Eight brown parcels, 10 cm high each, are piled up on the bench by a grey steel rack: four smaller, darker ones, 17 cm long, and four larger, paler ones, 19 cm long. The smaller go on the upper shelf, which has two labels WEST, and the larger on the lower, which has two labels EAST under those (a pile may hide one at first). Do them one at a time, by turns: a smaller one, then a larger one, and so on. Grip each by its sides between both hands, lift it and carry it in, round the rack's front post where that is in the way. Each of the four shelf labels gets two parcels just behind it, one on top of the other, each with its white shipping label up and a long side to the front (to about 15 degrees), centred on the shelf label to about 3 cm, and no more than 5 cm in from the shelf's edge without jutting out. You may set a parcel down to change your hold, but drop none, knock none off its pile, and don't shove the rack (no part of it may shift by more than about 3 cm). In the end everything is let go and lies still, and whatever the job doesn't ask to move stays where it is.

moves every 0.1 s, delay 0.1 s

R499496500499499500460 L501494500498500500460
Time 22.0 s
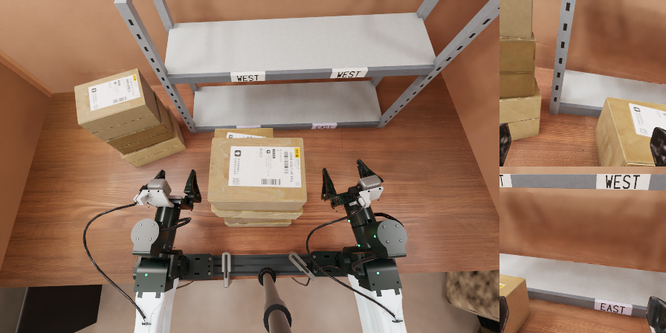C570 R553641300477497597597498523092 L444648299508510599598482494092

R497492499498499500460 L502489501495501501460
R495488500497498500460 L503480502491502501460
R494479499497497500460 L504471503490503502460
R493473499497496500460 L508466505489505502460
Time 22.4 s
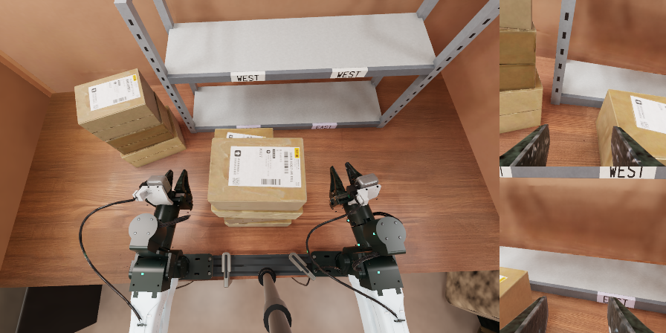C570 R552642300475502597597499525031 L445647299508520598598482496033

R491471498496495500478 L510465506488507503477
R486468497496494500500 L514461506489510504500
R483465496496492500500 L517458506490513504500
R480461494497491500500 L522456503495516504500
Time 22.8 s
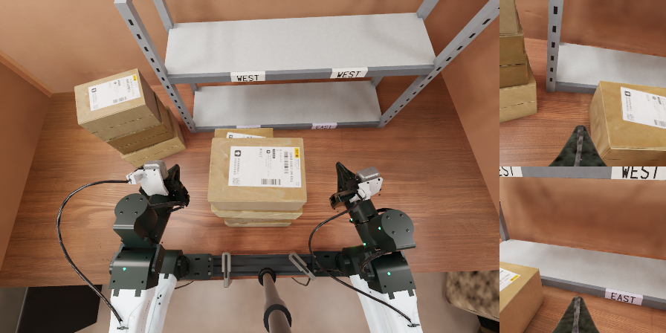C570 R549637299470510595595501530000 L447639300513538591598482493000

R479460492498490500500 L526455500498519504500
R476458489500489501500 L529457493503521504500
R476458487500488502500 L531457490506522503500
R476458485500488502500 L533460485508523502500
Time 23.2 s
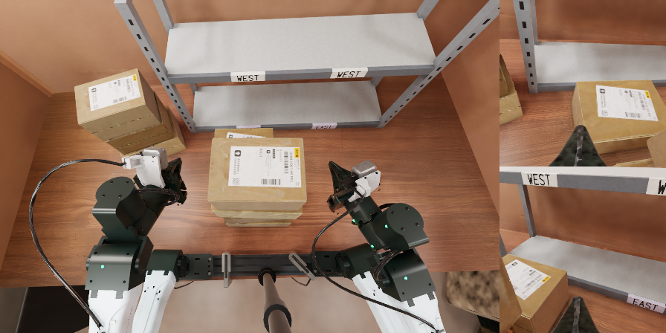C570 R541628296458516589591502542000 L453627299525544586597484480000

R476459484501487502500 L534461482509524502500
R480466486501489502500 L529470484508521501500
R485474489501492502500 L524476486508518501500
R491482494501495502500 L517483490506513501500
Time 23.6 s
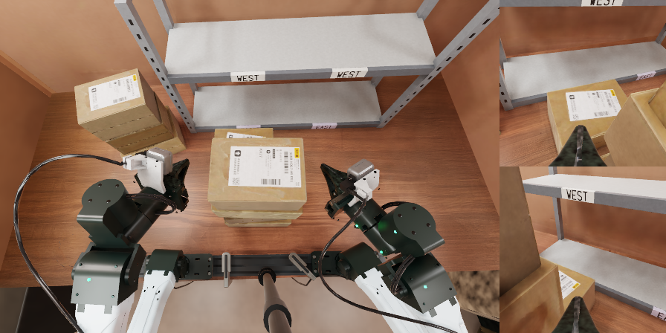C570 R534619292447517583584503554000 L460619295541540582591486462000

R496485497 L512486492505509501500
R498487499 L508487495505507501500
R499487499 L507488496504505501500
R499488499 L505488496504504501500
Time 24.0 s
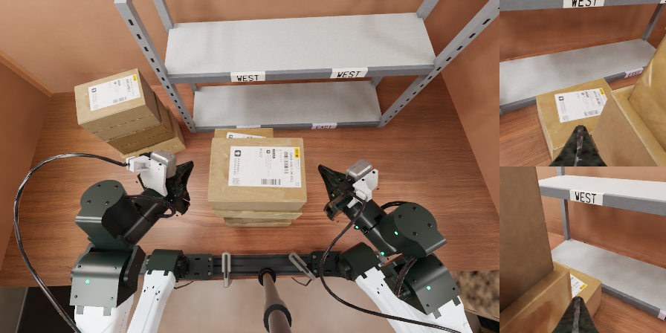C570 R533618291445517581583503556000 L463618294546539580589487456000

R499488499 L504488497504503501500
R499490499 L504491498503503500500
R499494499 L503495498502502500500
R499498499 L502497499
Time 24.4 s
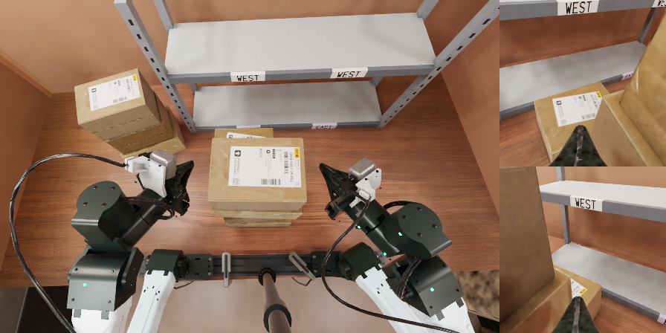C570 R533615291444516582583503556000 L463616293547537580588489453000

L501498500
hold
hold
hold
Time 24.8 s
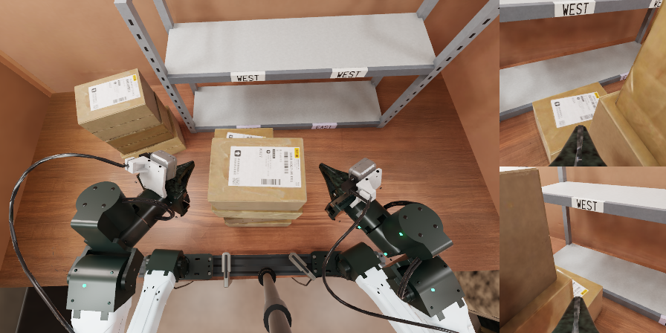C570 R533615291444516581583504556000 L464615293548537580587489452000

hold
R496495497499498500500 L504495497501503500500
R492491494498496499500 L507491493503507500500
R485483489498493499500 L514484487505512500500
R483479487499491500500 L518482483506515500500
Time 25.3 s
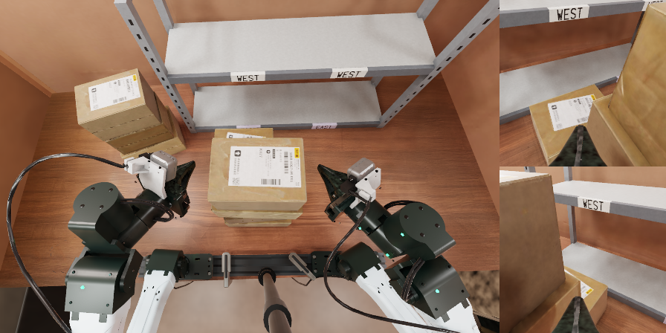C570 R530613289440517578580504560000 L465613292551535578585490449000

R485480488499492500500 L518482482506515501500
R488483491499494500500 L516485482505514501500
R490488493499495499500 L513489484504512501500
R492491495499497499500 L511492486504509500500
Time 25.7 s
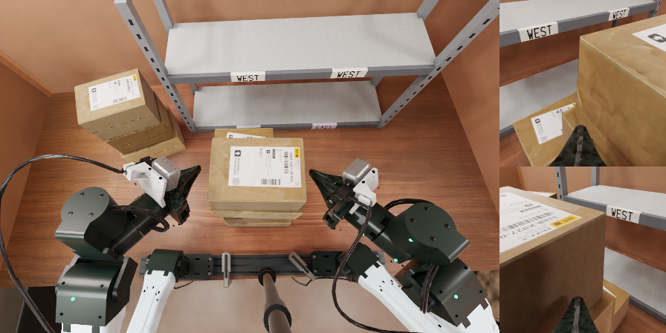C570 R525607284432518571572505569000 L470607287562530573577494437000

R494495498 L509497491503506500500
R495498501 L508500495501503500500
R496500503 L507503499
R496500504500503500500 L505505502
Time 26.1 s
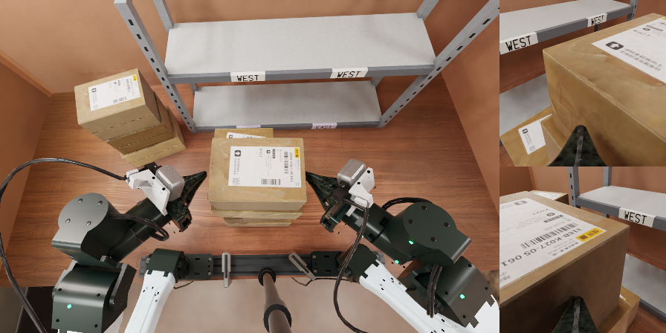C570 R522605283429520568570505572000 L474605284568527568571497430000

R496499504500503500500 L502506505498496500500
R495499503 L501508506497495500500
R485500495500494501500 L509506497496504498500
R476501487499486502500 L518504488496512496500
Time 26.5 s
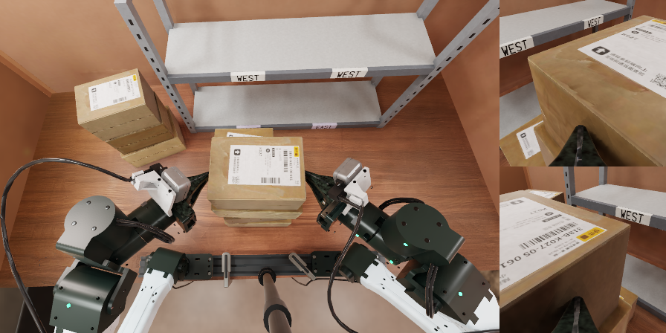C570 R521605284431520570572505569000 L476604284568526569571499430000

R479495489498487502500 L518496491496512496500
R482489490498489502500 L518489493495511496500
R484484494498490502500 L520484498495511495500
R487483498498491502500 L522483502495511495500
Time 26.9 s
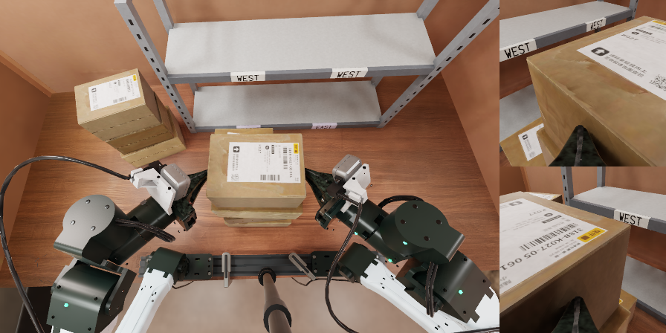C570 R521603285432520571573506568000 L476602284567526569572499431000

R488488497499492501500 L518490500496509496500
R487493493499492501500 L513494497497507497500
R486496489500490501500 L511496493498507497500
R485497489500490501500 L511497493498508497500
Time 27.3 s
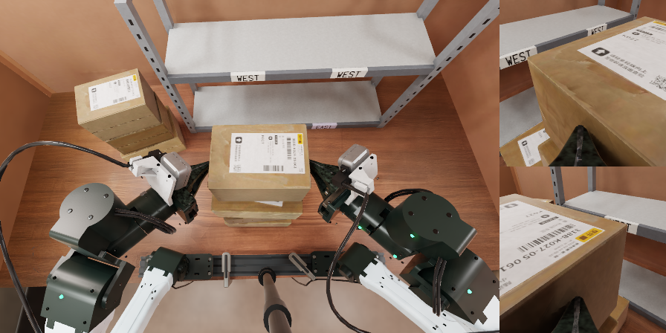C570 R522599287435520573575506565000 L477599287567526569572497431000

R485498489500490501500 L511498493498508497500
R485498489500490501500 L511498493497508497500
R485498490500490501500 L511498493497508497500
R485498489500489501500 L512498493498508497500
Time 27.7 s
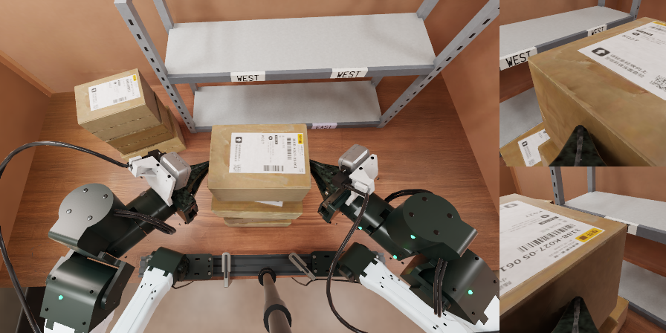C570 R522599287435520573575506565000 L477598287567526569572497431000

R486498490499490501500 L511500493497508497500
R486499490499490501500 L511500493497508498500
R489498490500491501500 L509501494497506498500
R492497491500493501500 L507502496497505498500
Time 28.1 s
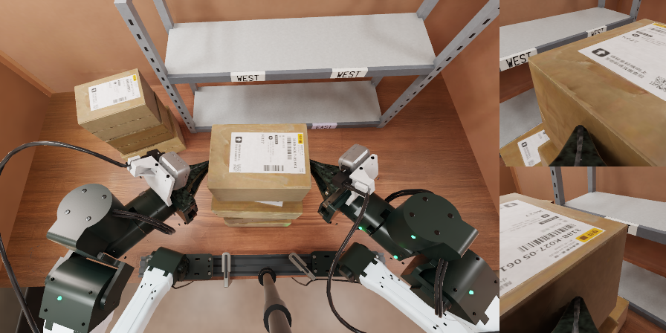C570 R522599287435520573575506565000 L477598287567526570573497431000

R492497491500493501500 L507502496497505499500
R492497491500492501500 L507502495497505499500
R492497491500493502500 L507502496498505499500
R492496491501493502500 L507501496498505498500
R492497492501493502500 L507501496498505498500
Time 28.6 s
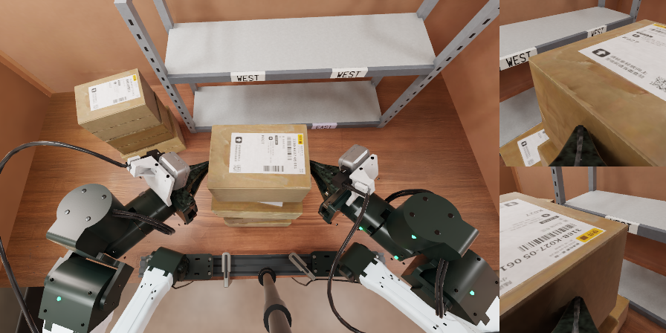C570 R522599287435521573575506566000 L477598287567526569573497431000

R492497492501493502500 L507502496498505498500
R492497492500493502500 L507502496498505499500
R492497492500493502500 L507502496498505499500
R492497492501493502500 L507501496498505499500
R492497492501493502500 L507501496498505499500
R492497492500494501500 L507501496498505499500
R493497492500494501500 L507501496498505499500
R493497492501494502500 L507501496498505499500
R492497492500494502500 L507502496498505499500
R492498492500494501500 L507502496498505499500
R492498492500494501500 L507502496498505499500
R493498493501494501500 L507502496498505499500
R498493498501497502500 L507496501498504498500
R503489502500500502500 L507490505497502498500
R508483512501502502500 L512485517498502497500
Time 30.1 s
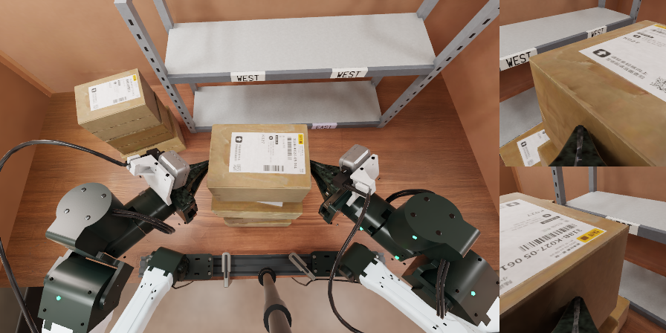C570 R522598287435520573575506566000 L477597287567526569573496431000

R511482521501505502500 L516484526498502497500
R517483533501507501500 L521485540498501496500
R521483541501508500500 L525486549498500496500
R525482547502507500500 L530486556498499496500
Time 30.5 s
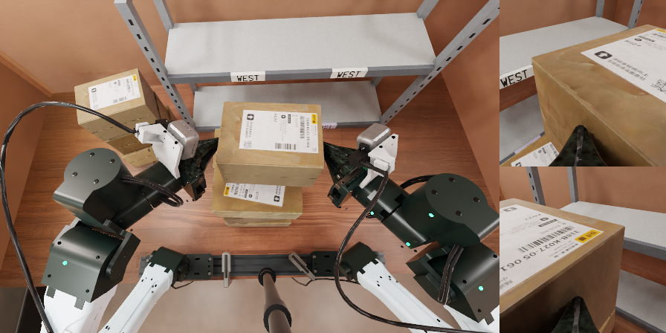C570 R528592295442519579581509558000 L483592298570525567570493429000

R526483550503505500500 L532488560498498495500
R527485551503502500500 L534489561499496495500
R527486551503500500500 L536492561498494495500
R527487550503498500500 L537491558498493494500
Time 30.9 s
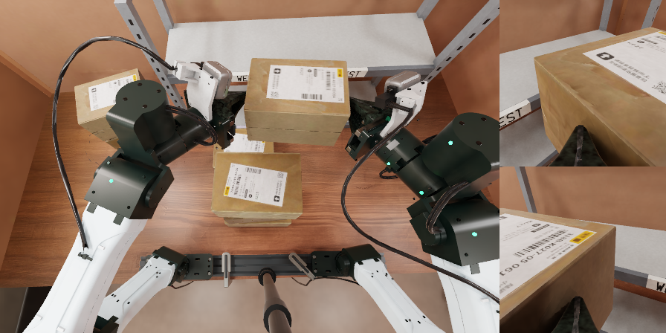C570 R540588315453518586588510546000 L496589319571524566570488429000

R527487549503497501500 L538490557499493494500
R526491549503495501500 L538493553499492493500
R526488545504495501500 L538495551499492493500
R524489542504494501500 L536498547499492494500
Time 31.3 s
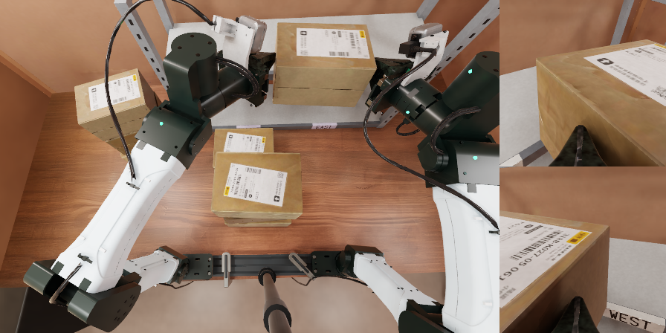C570 R554589337456519588590512542000 L509588339569521570573483433000

R522491540504494501500 L535499546499492494500
R520493537504495500500 L532501542500491494500
R520495535504495500500 L530502540500491493500
R518496532504495500500 L528504536500491494500
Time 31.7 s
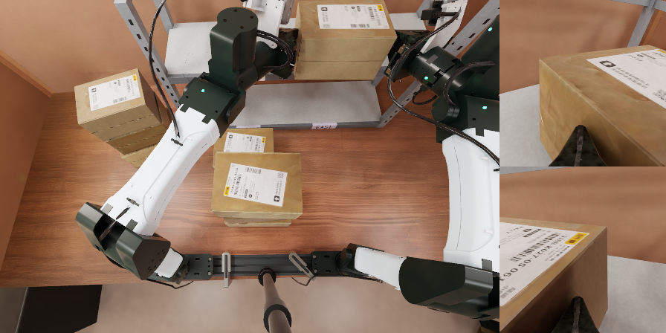C570 R565590354456518588590514542000 L520590355565518574576479438000

R518498531504495500500 L527505534500492494500
R516501528503496500500 L525508531500492494500
R516503526503496500500 L523509529500493494500
R513505522503496499500 L520512525500493495500
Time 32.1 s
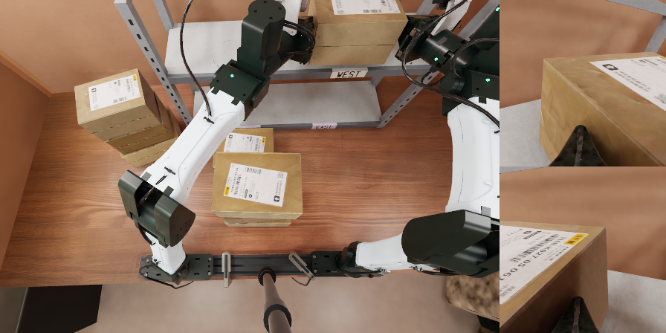C570 R574593366455516588589515543000 L529593367562515577578475442000

R510506519503496499500 L518513521500494495500
R506514513502497500500 L513521516499495497500
R503520509500497500500 L510527512498495498500
R499521504 L507525507498496498500
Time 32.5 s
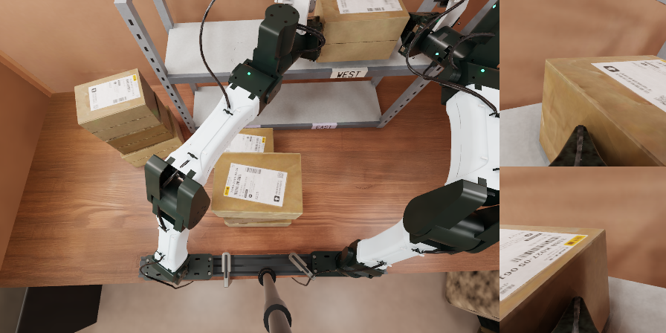C570 R579597374453515587588515545000 L534599374560513579579472445000

R497525502 L505526503498496499500
R510524502497504500500 L491523509497492500500
R523521503496510499500 L477519516497487502500
R529507497498511497500 L465501511499487501500
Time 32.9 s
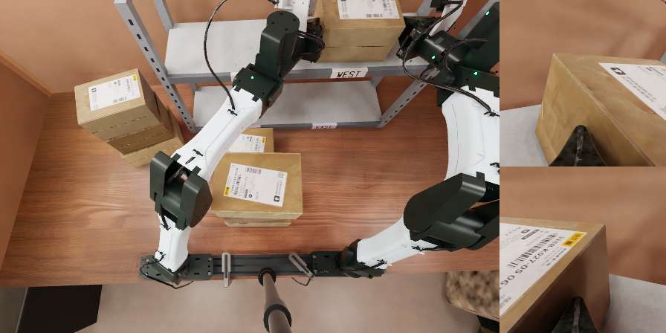C570 R580601375452514587588515546000 L535601375559510580579470446000

R534496491500512496500 L453486507501486500500
R534498484501515493500 L449489498499488503500
R532499478502518489500 L446486491499489505500
R528502469503520485500 L443489483499491508500
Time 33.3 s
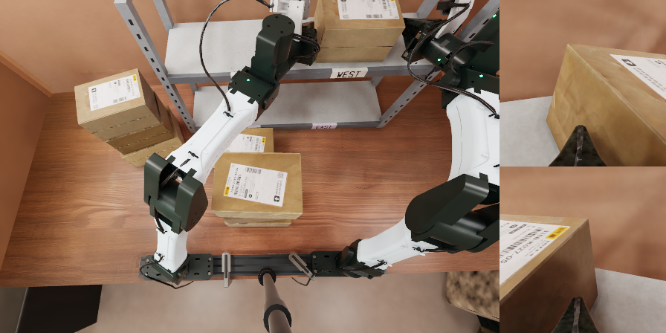C570 R584601373456515589590513542000 L530602373557513581580470448000

R529505465503522483500 L444496477498493511500
R528512458503521481500 L441504469497494514500
R528518453503521479500 L437508463497496516500
R516523447503517478500 L430509455498496517500
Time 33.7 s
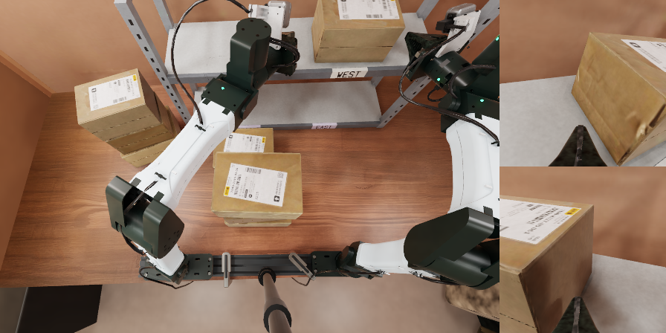C570 R585602361467516593594499534000 L518602363555522580583476450000

R503525443503513478500 L426509449499497517500
R487526441504507478500 L425511445499497516500
R478527441504503479500 L427513443499497515500
R467529442506499480500 L430517442500497514500
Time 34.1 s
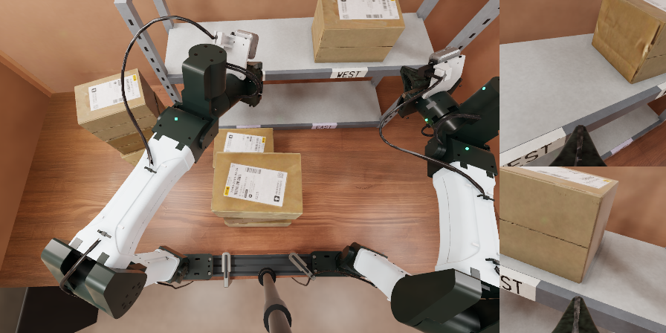C570 R580608342473516595593480530000 L498604344554534577584485448000

R461531443507496480500 L432520442500496514500
R457533444509493480500 L436525442501496513500
R456534445510491481500 L440527442502496512500
R455534447513489481500 L447532444502497512500
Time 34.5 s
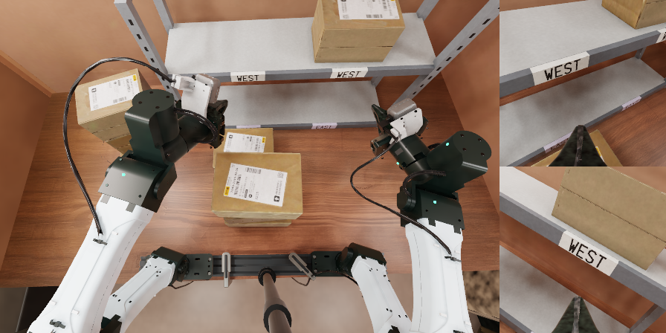C570 R562614322462511592583460539000 L480608322551539577585493447000

R456534448515488482500 L453536446503497512500
R463532456515489484500 L464537455503498511500
R470529463515491486500 L472538462503499510500
R481523476512495490500 L484526474504501508500
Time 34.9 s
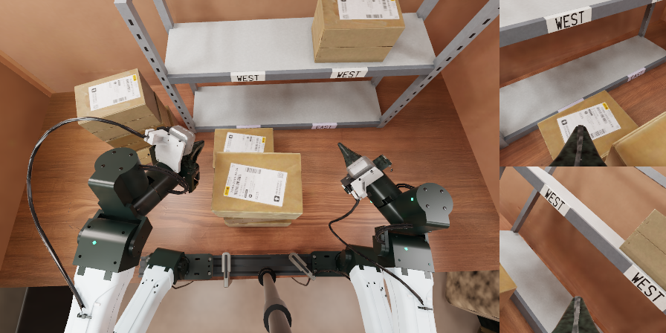C570 R544619303444500583565438544000 L468615302549539578584502446000

R489515484510498492500 L492519482504503507500
R499512495505503495500 L494513492503500506500
R505513502502506497500 L491515498500497505500
R509515507499508498500 L488517502498495504500
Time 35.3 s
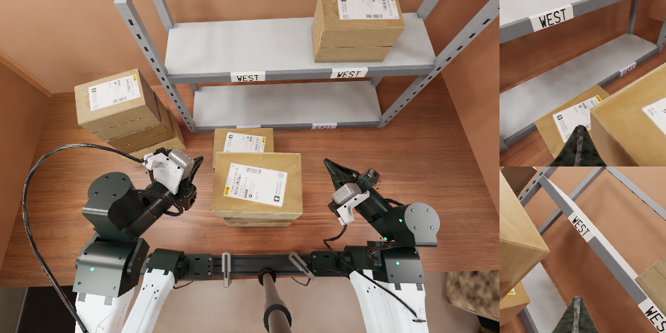C570 R537620295435494576556429543000 L468616296554535577580508440000

R511515508498508499500 L487517504497494504500
R511514509498508499500 L488516504497494504500
R511514509498508499500 L487516504497493504500
R510511508498508499500 L488513504498493503500
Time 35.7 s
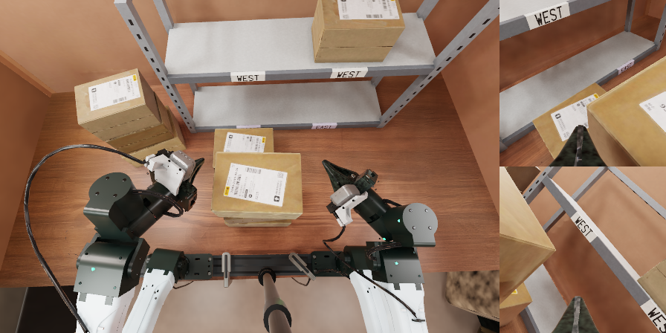C570 R536622295434495575555428543000 L468617295555536575579508439000

R510506506499507500500 L490508504499494503500
R508504505499506500500 L493503503500495502500
R505503504499504500500 L495501502500497501500
R502502502 L498501501
